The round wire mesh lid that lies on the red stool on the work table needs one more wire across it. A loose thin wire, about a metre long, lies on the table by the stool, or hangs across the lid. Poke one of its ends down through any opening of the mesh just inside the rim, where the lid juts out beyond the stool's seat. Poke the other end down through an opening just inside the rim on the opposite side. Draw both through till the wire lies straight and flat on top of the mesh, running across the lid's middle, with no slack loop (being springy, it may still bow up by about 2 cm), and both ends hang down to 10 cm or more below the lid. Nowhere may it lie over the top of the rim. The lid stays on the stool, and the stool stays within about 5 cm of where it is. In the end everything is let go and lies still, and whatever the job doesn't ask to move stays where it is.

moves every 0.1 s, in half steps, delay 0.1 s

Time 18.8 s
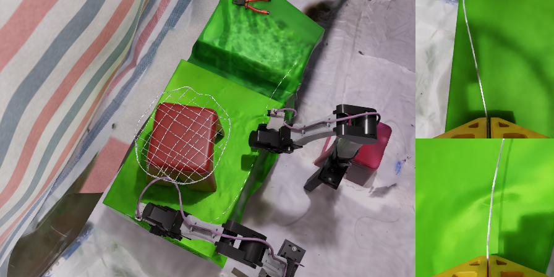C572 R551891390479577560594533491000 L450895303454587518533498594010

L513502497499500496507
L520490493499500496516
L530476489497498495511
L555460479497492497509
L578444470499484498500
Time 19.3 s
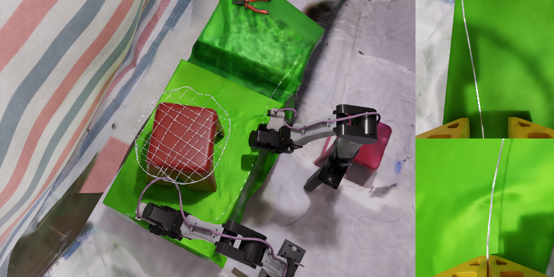C572 R551891390479577560594533491000 L452895304455587519534498594027

L590436461498474501500
L579432456498464508500
L553428460500460516500
L545426462500454523500
L545428460500450525500
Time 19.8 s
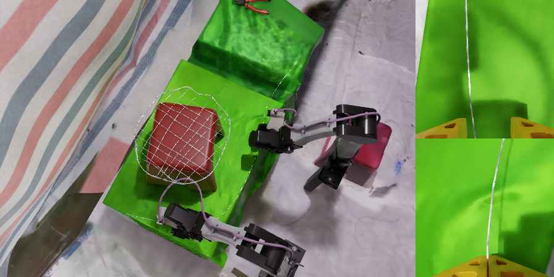C572 R551891390479577560594533491000 L474893299460591512523497597029

L545434462498452524500
L548436467498448524500
L551438472498442524500
L538444472498448522500
L541448477498444522500
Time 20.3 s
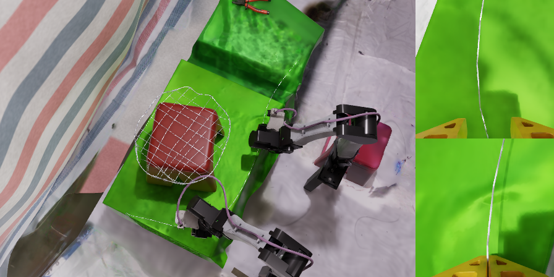C572 R551891390479577560594533491001 L490889298456590501502500600029

L548450481498438522500
L538454481499448520500
L540454489498446522500
L533456490498444522500
L528454497498450524500
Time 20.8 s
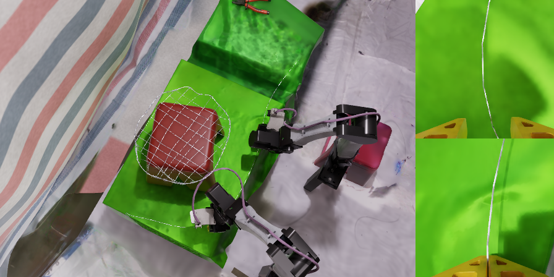C572 R551891390479577560594533491000 L503888300456589488478503598029

L515456506500454525500
L503458503500458525500
L501460502498464522500
L498460501500470523500
L492460500501474521500
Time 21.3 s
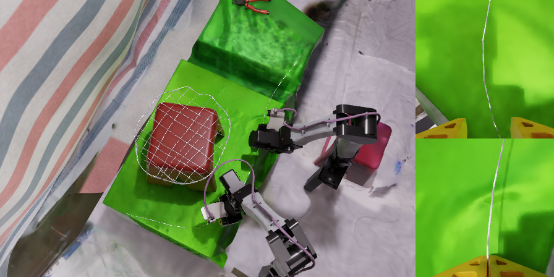C572 R551891390479577560594533491000 L510888305457588479462503592029

L486460497501478521500
L484460498499482520500
L485460500499484520500
L487462503499484520500
L485462502499486520500
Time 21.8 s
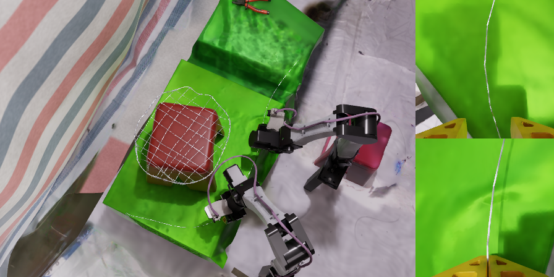C572 R551891390479577560594533491000 L512888307458587476455503589029

L482460498499488518500
L479460495499490518500
L475458492499492518500
L475460492499494518500
L475462492499496518500
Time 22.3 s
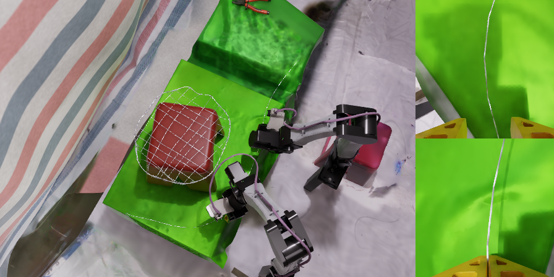C572 R551891390479577560594533491001 L513888307458587474452503587029

L475460494499496518500
L477464494500496516500
L482468498502496515500
L488478497501498511500
L494488499
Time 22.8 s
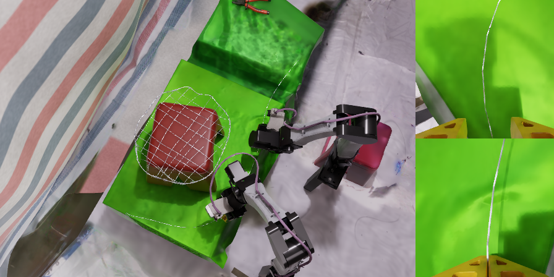C572 R551891390479577560594533491000 L511884307452584473450500587029

L496496499
hold
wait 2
L500512498
L499520496500498498500
L498538491500498498495
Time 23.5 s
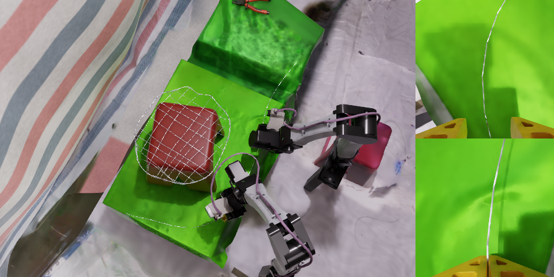C572 R551891390479577560594533491001 L510883307451583473450499587029

L498554485500496498495
L499560481
L498558483
L499550489499498498500
L498546491
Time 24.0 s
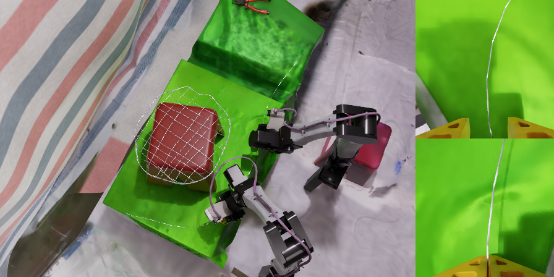C572 R551891390479577560594533491000 L509889305451583472448498585025

L500540492
L502540490
L502538490
L503538488
L505538489
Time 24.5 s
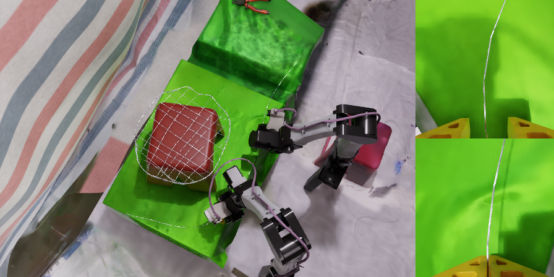C572 R551891390479577560594533491001 L509893305451583473448497585025

L505536489
L505530489497498495500
L505526489497498495500
L505524487495500495500
L505524487495500495500
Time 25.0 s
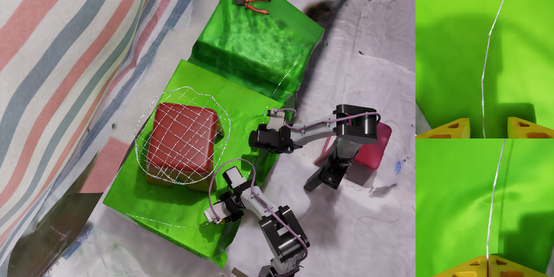C572 R551891390479577560594533491001 L509894305451583473447496585025

L507524487495500495500
L507520489
L506514493
L506514493
L506514493
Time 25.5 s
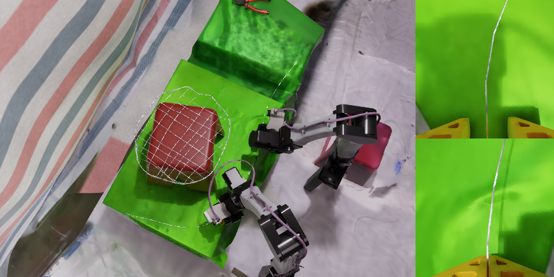C572 R551891390479577560594533491001 L509895305451582472447497585025

L508514494
L508514494
L508514494
L508514494
L508514494
L508512494
L508514494
L508510494499500496475
L508510494499500496475
L507510496500500494492
L507508496500500494500
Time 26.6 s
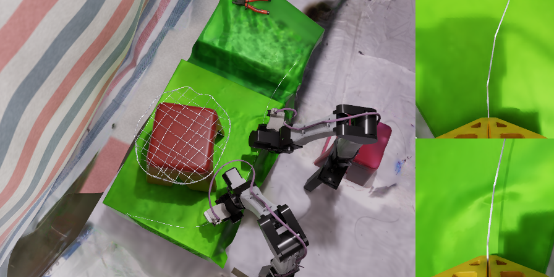C572 R551891390479577560594533491001 L508895304450582472447497585000

L509508496500500494500
L509508496500500494500
R500496500 L509506496500500494500
R502490499 L512502495500500494500
R505480495 L514490495
R508472494500498498500 L518478494
R511456490502496499500 L520456493500502498500
R510446486502494499500 L522434493502504500500
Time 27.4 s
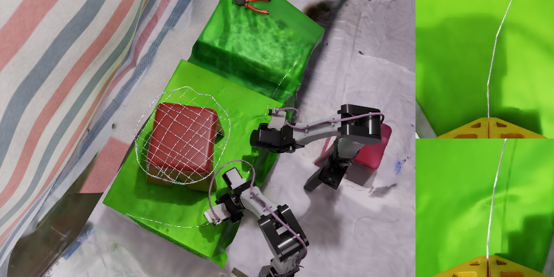C572 R552888390478577560594534491000 L510895303452583471447500585000

R506426483506490500500 L515406498504506507500
R504412483508490500500 L514390501505508512500
R504394483512486501500 L512372503506510516500
R508384484516484500500 L507358506505512522500
R510376484521482497500 L501344502505516528500
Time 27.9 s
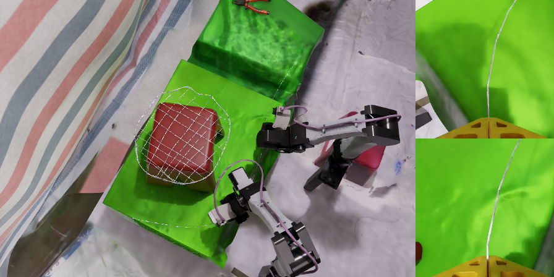C572 R552871385468574559591541499000 L512878303448582477452493587000

R510372486526480496500 L499338498503518530500
R510368486528478497500 L496334493502518532500
R509366488530476497500 L494330492502520533500
R509362488529476499500 L494330492501520535500
R507360487529476499500 L496330491501522535500
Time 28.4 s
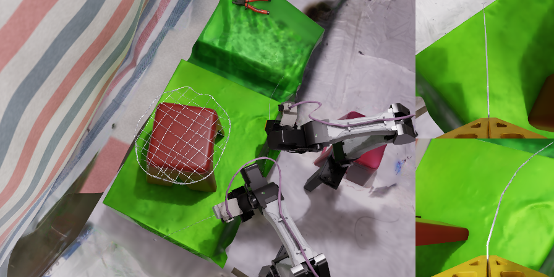C572 R551845381454564561587546517000 L512850305434574489463480591000

R507362487531476500500 L496330491503522536500
R505362487531476500500 L497328489503522536500
R507364487531476500500 L497328489503520536500
R505362487531476500500 L497328489505520536500
R506362485531476502500 L497328487505520538500
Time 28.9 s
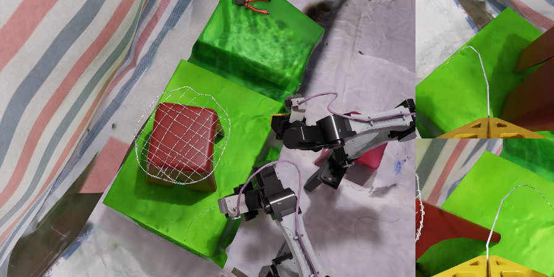C572 R551818377440553561580547537001 L510822306421562502480471594000

R504362484531476502500 L500328485505520538500
R502366484531476500500 L500326484507520537500
R498370483533476500500 L500326484507520537500
R494378484531474500500 L500336485508522535500
R491384485529474501500 L498346491506522533500
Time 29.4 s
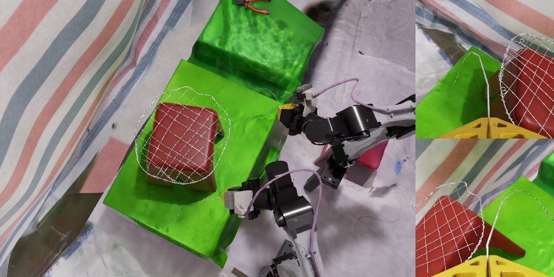C572 R551790373427539556568547556000 L509792306413546517499464593000

R487392486524472502500 L496360501509526529500
R480402482520466501500 L492366508514528526500
R473416483516462502500 L491378512517534523500
R467426483512458503500 L493382519520540519500
R459436483507452504500 L493392527523546516500
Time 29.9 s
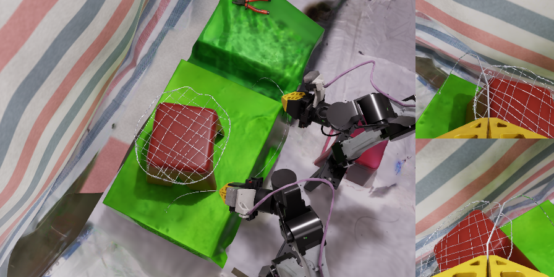C572 R550769373417530547556544570000 L506772307411535531516462591000

R453438482504446507500 L495400536525552515500
R448448479500444508500 L498414541526556513500
R447454474498442510500 L503420546526558513500
R448460468495442511500 L509422546526556513500
R453462467495446511500 L513420545526554513500
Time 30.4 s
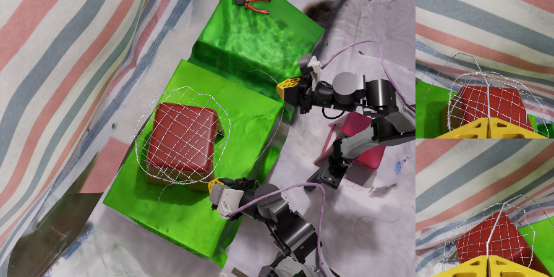C572 R543761376408528526537548579000 L499765311422533553535454581000

R461464467497452512500 L519422538525548515500
R466464471499458512500 L524428529523542516500
R475474475499464510500 L530436522519534515500
R479476478500472508500 L527434517518528517500
R484480482500478506500 L526438511516520517500
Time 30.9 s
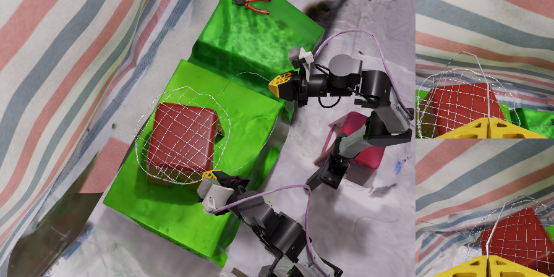C572 R539758375404525508521552583000 L497761317434529569549448570000

R485482484502484507500 L526448504513514516500
R490488491503490505500 L525450500513508516500
R489492493503492505500 L523450498510506517500
R491492496503494505500 L522450495510504517500
R491492496503494505500 L522450495510504517500
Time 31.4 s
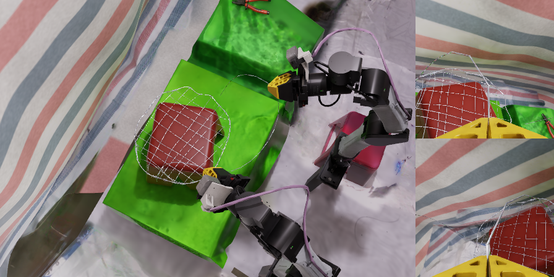C572 R538757373403525503516553583000 L498759318436528572552447567000

R490490498503496505500 L520458495509504515500
R492490500503496505500 L513468497508504510500
R492492500 L511476497506502508500
R494494500 L509480496504502507500
R496496501 L507488498
